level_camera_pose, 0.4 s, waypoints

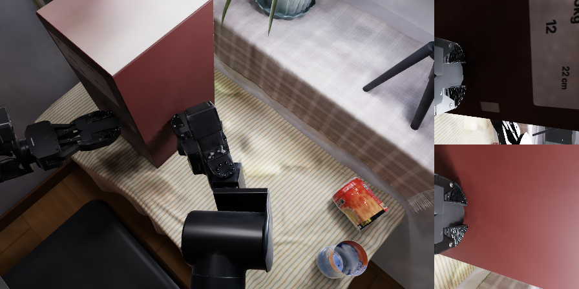R -70 613 346, -37 45 81, 91 -1 42, 0. L -223 605 322, 85 23 47, 49 0 -87, 0. Camera 768, 0 91 41, 100 0 0
R483653337463545581591499542000 L444651330585523547549500413000

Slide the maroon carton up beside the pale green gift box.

R480653339461545581590499544000 L444650334584523549550499413000
